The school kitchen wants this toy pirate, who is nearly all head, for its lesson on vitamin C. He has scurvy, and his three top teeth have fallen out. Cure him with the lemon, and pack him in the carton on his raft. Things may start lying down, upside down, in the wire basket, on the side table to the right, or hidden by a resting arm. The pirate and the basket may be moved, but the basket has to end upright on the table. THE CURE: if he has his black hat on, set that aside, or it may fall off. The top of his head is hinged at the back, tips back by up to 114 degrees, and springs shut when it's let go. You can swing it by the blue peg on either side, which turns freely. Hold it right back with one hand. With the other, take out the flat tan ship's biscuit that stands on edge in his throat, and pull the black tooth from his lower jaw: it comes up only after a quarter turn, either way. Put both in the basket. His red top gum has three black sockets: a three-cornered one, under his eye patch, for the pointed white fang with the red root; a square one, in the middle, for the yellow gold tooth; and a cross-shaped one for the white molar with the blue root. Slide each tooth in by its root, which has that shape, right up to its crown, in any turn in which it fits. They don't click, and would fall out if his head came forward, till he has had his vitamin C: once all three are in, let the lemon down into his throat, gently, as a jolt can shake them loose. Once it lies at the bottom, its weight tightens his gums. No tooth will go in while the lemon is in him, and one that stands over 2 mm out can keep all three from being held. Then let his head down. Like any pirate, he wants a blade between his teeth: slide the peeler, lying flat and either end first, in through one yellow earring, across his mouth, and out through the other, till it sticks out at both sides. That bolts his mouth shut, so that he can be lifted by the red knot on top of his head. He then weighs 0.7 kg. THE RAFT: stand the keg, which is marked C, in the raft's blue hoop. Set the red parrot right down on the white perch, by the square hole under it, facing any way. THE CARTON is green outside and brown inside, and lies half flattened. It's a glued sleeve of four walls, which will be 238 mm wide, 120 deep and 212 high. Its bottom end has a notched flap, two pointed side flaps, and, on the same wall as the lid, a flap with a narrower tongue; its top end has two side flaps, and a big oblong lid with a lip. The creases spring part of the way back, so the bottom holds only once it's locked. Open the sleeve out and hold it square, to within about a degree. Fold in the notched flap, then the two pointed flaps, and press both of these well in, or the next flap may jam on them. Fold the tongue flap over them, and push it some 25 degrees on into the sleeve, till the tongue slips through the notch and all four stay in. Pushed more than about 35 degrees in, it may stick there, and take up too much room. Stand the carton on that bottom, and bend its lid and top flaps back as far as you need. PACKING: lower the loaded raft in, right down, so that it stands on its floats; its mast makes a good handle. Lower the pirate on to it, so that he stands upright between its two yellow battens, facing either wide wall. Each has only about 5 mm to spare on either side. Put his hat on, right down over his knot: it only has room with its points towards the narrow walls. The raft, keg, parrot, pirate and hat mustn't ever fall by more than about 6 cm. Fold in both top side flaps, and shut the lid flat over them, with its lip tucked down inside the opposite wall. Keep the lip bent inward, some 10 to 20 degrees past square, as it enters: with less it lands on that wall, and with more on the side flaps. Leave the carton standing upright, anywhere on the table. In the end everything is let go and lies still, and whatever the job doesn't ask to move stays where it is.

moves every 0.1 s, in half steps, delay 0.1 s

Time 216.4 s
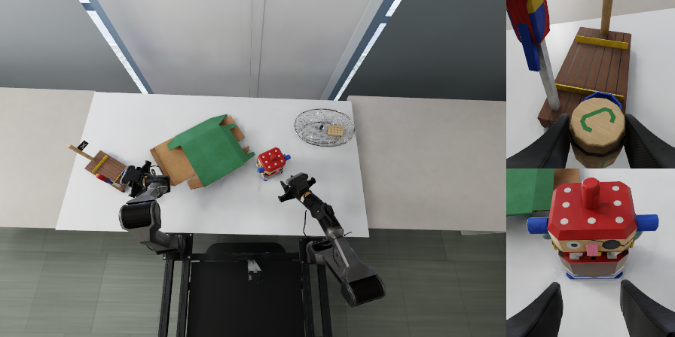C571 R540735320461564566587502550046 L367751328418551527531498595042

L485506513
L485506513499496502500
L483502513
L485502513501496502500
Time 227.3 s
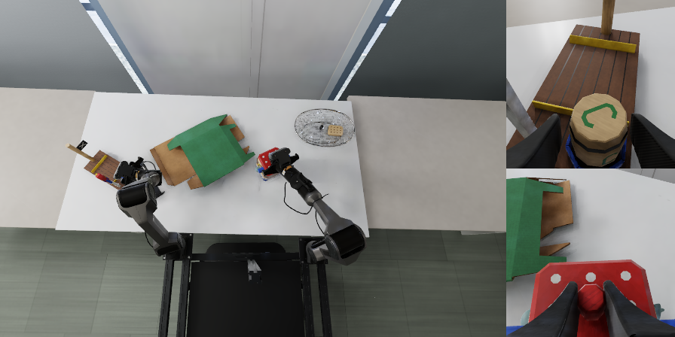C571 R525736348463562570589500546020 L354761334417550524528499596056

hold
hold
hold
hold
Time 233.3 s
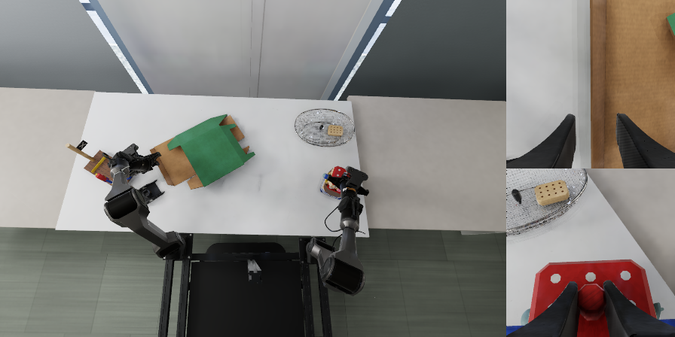C571 R606736327530565570592500460020 L389763345517595527582471550033

R510494505508504498526
R510496505508504498520
R507498502
R506500500
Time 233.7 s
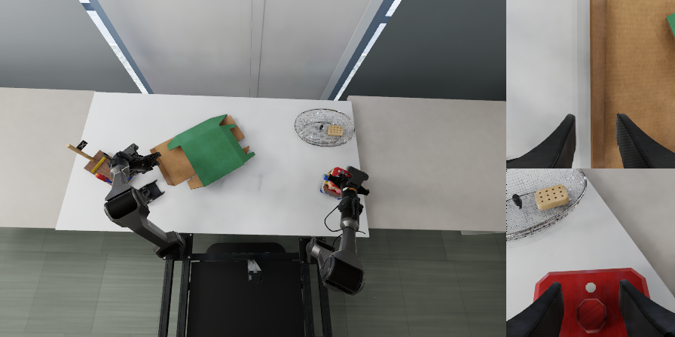C571 R606735327531563571591501460044 L389763345517595527582471550033

R506500500
R506502500
R506502500
R506500500
R506502500
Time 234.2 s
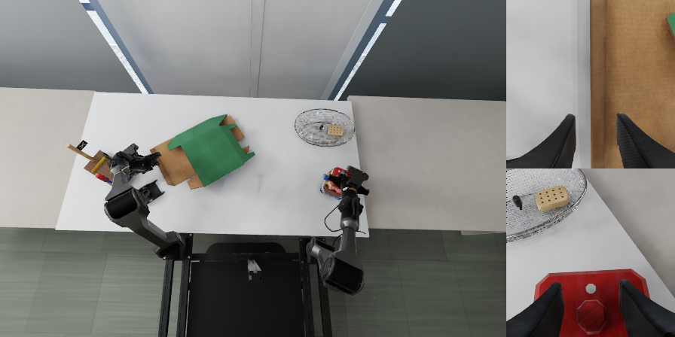C571 R606735327531563571591501460044 L389763345517595527582471550033

R506502500
R506502500
R506502500
R506502500
R506502498
R503504497
R501504496
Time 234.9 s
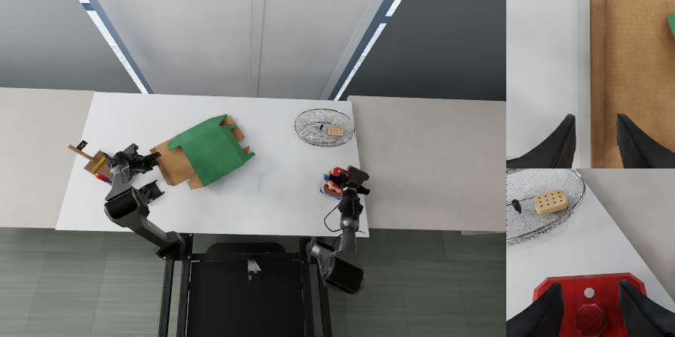C571 R607735328532562572591501459044 L389763345517595527582471550033

R501504496
R501504498
hold
hold
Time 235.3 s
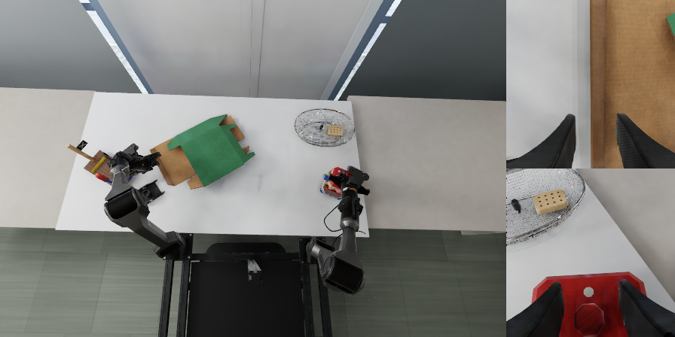C571 R607735328532562572591501459044 L389763345517595527582471550033

R501502498
hold
R499504498
L507514502
L511528503
L514534504502500501500
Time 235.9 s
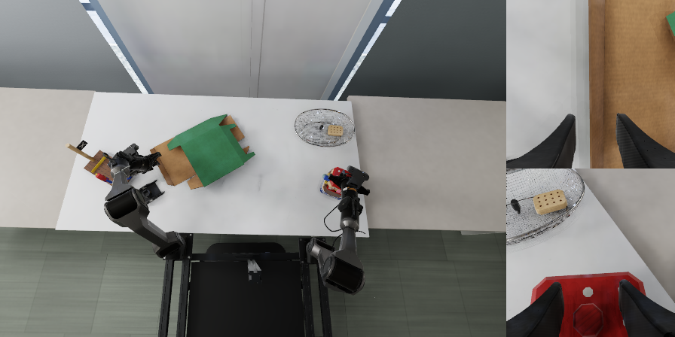C571 R607735328532562572591501459044 L390764345518595526582470550033

L511536503
L505528503
L502524501
L502522501
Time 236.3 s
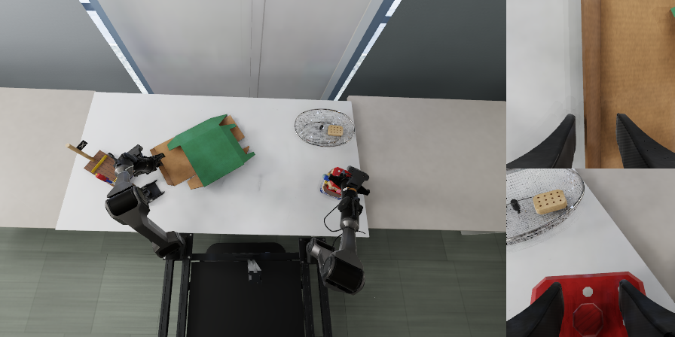C571 R607735328532562572591501459044 L391769346518595527582470549033

L502522501
L502522501
L502522501
L501518498499498502468
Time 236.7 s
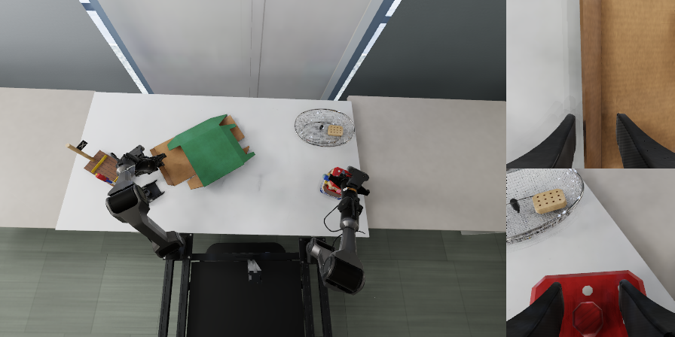C571 R607735327532562572591501458044 L392771347518594527582470549033

L499512496499498502468
L499508496501498502482
L499506496
L499506496
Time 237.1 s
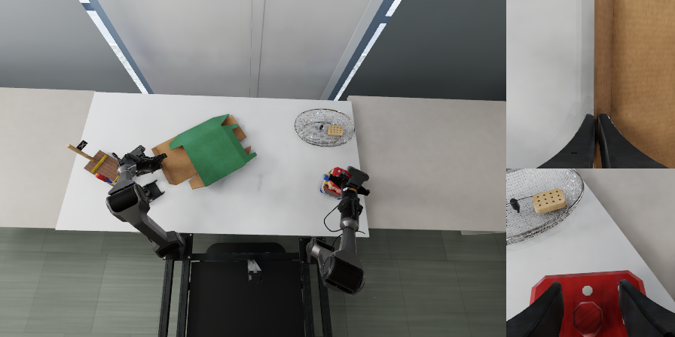C571 R607735327532562572591501459044 L392772347518594528582470550005

L498506494
L498506494
L498506494
L498506494
L498506494
L498506494
L499506496
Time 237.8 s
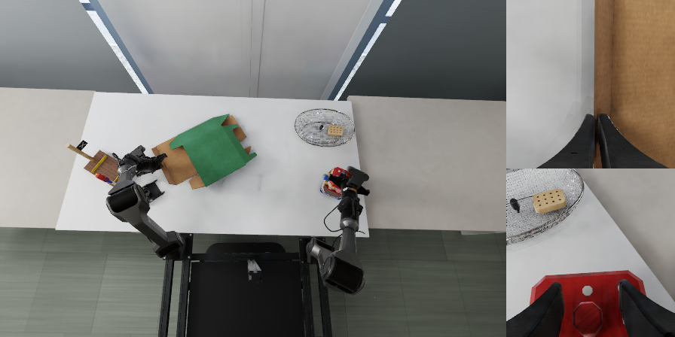C571 R607735327532562572591501459044 L392772347517594528581470550005

L499506496
L499504496
L499504496
L499506496
L499506496
L499504496
L499504496
L499506496498502501520
L499506496498500501520
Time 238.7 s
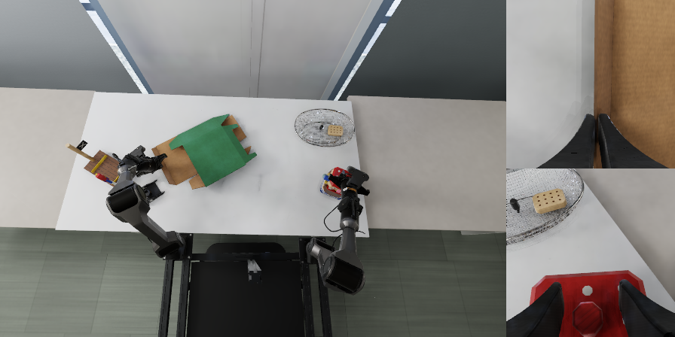C571 R607735327532562572591501459044 L392772347517594529581470550010

L499504496498500501514
hold
L502500506
L505500509
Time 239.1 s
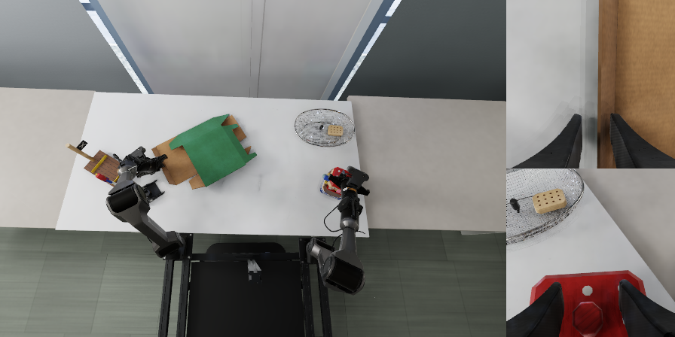C571 R607735327532562572591501459044 L392773346517595528582471550024

L508502512
L508502514
L504498513
L499496511
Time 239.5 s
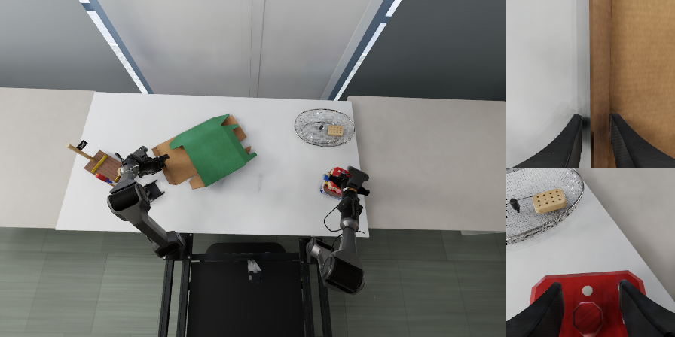C571 R607735327532562572591501459044 L394775347517595527582471549024

L497494509
L495492510
L497492509
L497492509
L497492509
L495492510
L495492510
L496494507
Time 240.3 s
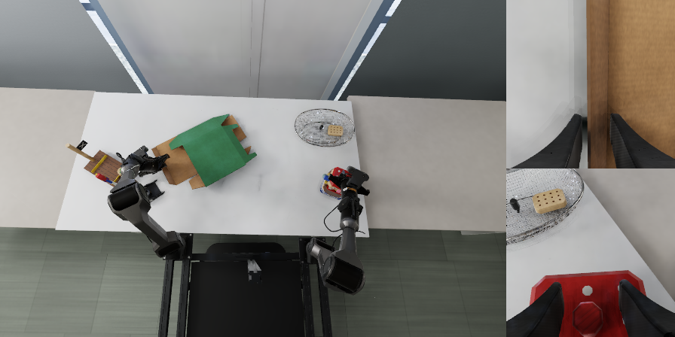C571 R607735327532562572591501459044 L394774347517595527582471549024

L499496504
L499496504
L499496502
hold
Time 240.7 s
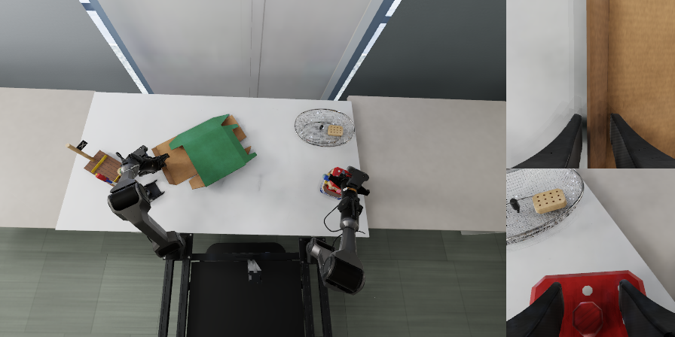C571 R607735327532562572591501459044 L394774348516595528582471550024

hold
hold
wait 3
L500500500499500498477
L500500500499500498477
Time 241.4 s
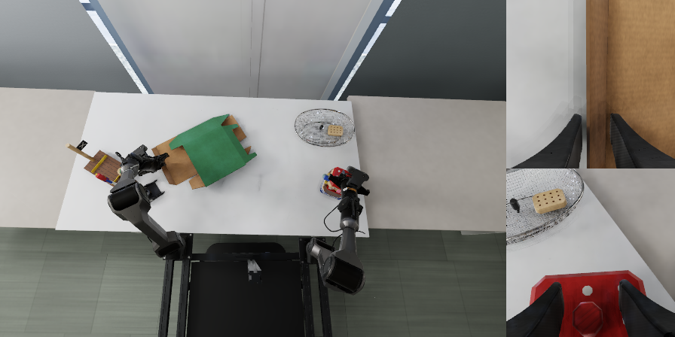C571 R607735327532562572591501459044 L393773348516595528582471550009

L500500500500500500490
L501504498498500501494
L501504496498500499494
L501504496498500501494
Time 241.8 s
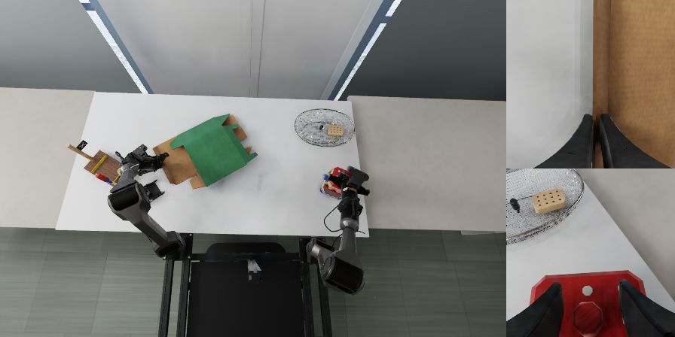C571 R607735327532562572591501459044 L394773349517595528582471550007

L501504496
L499504498
L501504498
L501504496
L501504496
L501504496
L501504496
L501504496
L501504496
R493474483 L505496509498508499494
R485450469499498498500 L506488521497516497494
R484448467 L507486525497518497494
R474444489498488492500 L519488542496528501495
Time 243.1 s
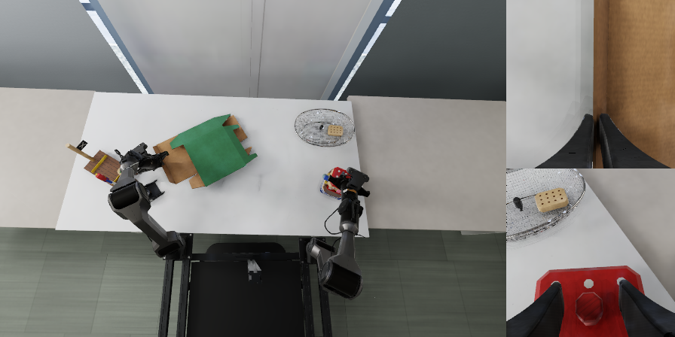C571 R605731324531562571591501459044 L393772351518595526583471547006

R463444509496476487500 L530492560494540508495
R469454513499478488500 L526496546496532507496
R465468523499472482500 L531496549495534510496
R458476533498466480500 L533496555494538514496
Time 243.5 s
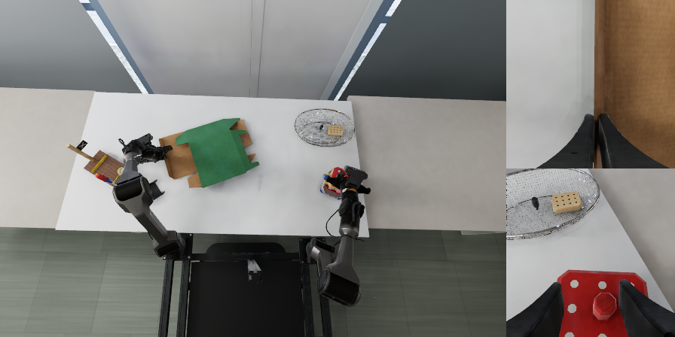C571 R600726326526562574596492473044 L397771361518596520592476530005

R445478541497460476500 L543494567493544519496
R442482544499458475500 L547494567494546523496
R441486540499458475460 L550494564497546524497
R440486537500456473460 L552494562497544524497
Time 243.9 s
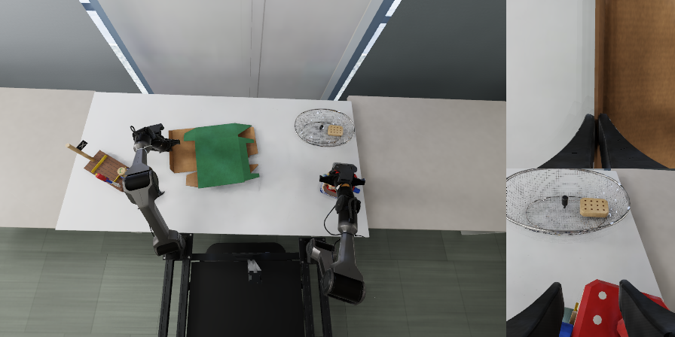C571 R590726332516562577598478497020 L405770373510599514599489506005

R439484533502458472470 L554496557499544525497
R436486529504458472490 L555496553500544527497
R434488524505458474500 L557496550502544529497
R434490517505458474500 L558494548504544528497
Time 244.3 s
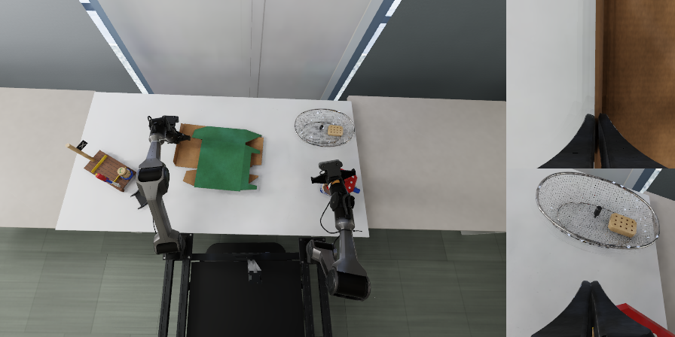C571 R581725335507561579592465518000 L413770381500599513599502486004

R426494511510462478500 L556494540506542527497
R416498506514466483500 L554494536507540525497
R429502500514474492500 L543496527506532519497
R429502492517476495500 L540496524508530519497
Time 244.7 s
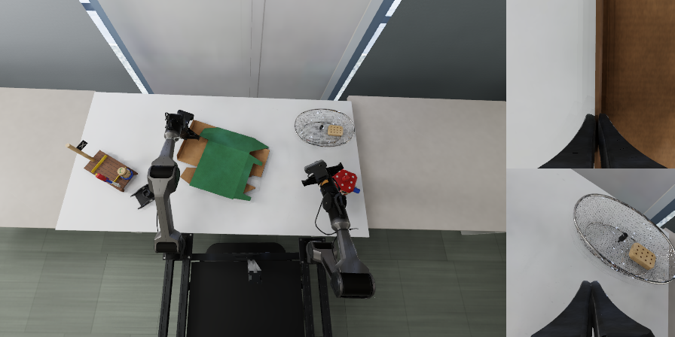C571 R567726337495556582582455536000 L422770386489598517593516466004

R425500487520476496500 L540496524510528518497
R420498484522474498500 L545496524510530518498
R418496478522474498500 L548498521512532519498
R419494474522472498500 L550498521512532519498
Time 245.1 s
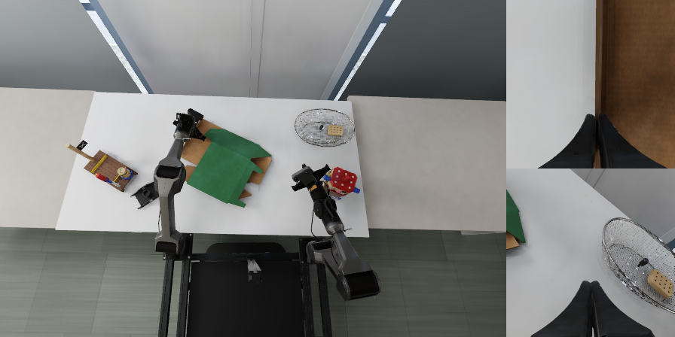C571 R555729334484550585574449544000 L428769389482596522585526455004

R427494472520474496500 L547498517514530519498
R431496470518472490500 L556494515516534520498
R434496467516470483500 L564492510519538522498
R435498463516466476500 L571490506523540522498
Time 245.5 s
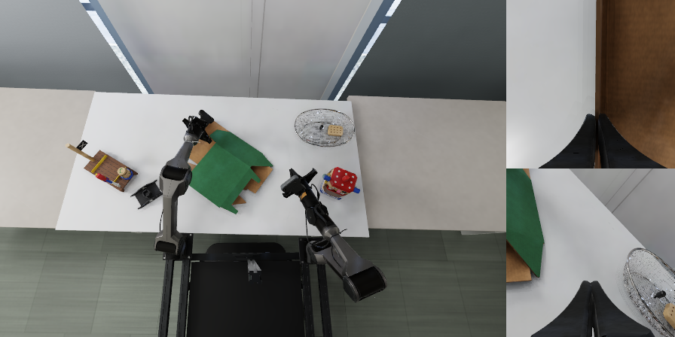C571 R540731328470544585560440553000 L437770391476591535570541441004

R436500460517464474500 L574488503526540524498
R438500460517464474500 L571494500525536520498
R439500457517464474500 L566498497524534518498
R441502457517464474500 L543496498515522510540
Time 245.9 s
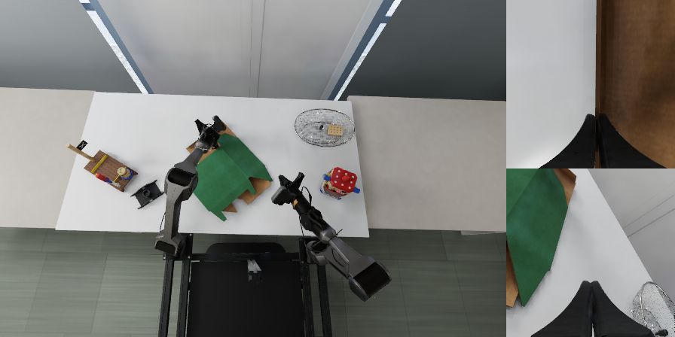C571 R531733322459543580539429558000 L447770390473583549553555436003

R443502454518464476500 L525496501509512503540
R445502454518464478500 L509492502504504499529
R446504451518464478500 L505490503503502497509
R448506451520464475500 L503490503
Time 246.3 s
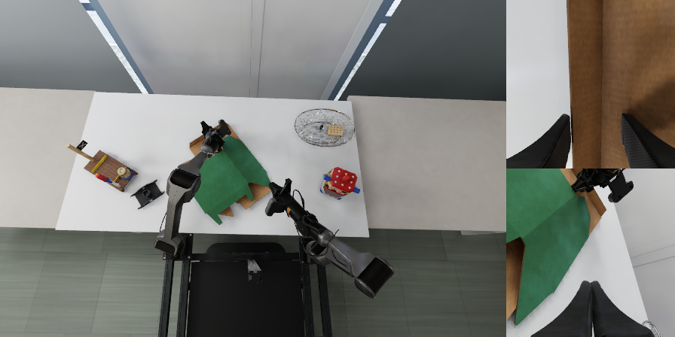C571 R521734314448542574515419557000 L449771390474581552549558435042

R450506450520464475500 L503490503
R452508450520466475500 L503488503
R454510449520466477500 L502488501
R469508467514478483500 L502490501
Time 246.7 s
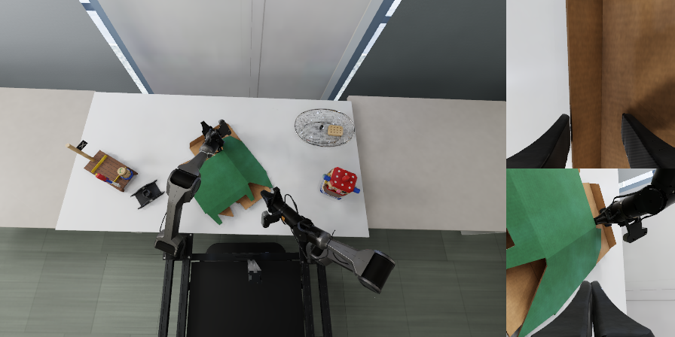C571 R512735305438542566491412547000 L450771390474581553548558434042

R474508470513482486500 L502490501
R476506469513482488500 L501490502
R476506468513482488500 L502490501
R484504480508488491500 L502490501
